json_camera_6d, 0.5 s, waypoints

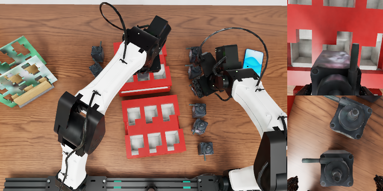R 215 -49 868, -17 -3 98, 89 -43 14, 74. L -2 -94 823, -2 12 99, 99 -12 3, 41. Camera 903, 0 -32 -95
{"right": {"position": [0.215, -0.049, 0.868], "rotation": [-0.419, -0.902, -0.104, 0.891, -0.431, 0.140], "gripper": 0.074}, "left": {"position": [-0.002, -0.094, 0.823], "rotation": [-0.125, -0.985, 0.115, 0.992, -0.122, 0.034], "gripper": 0.041}}

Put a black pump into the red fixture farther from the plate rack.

{"right": {"position": [0.216, -0.038, 0.890], "rotation": [-0.407, -0.910, -0.077, 0.898, -0.414, 0.146], "gripper": 0.075}, "left": {"position": [0.000, -0.091, 0.840], "rotation": [-0.114, -0.984, 0.135, 0.993, -0.110, 0.040], "gripper": 0.000}}
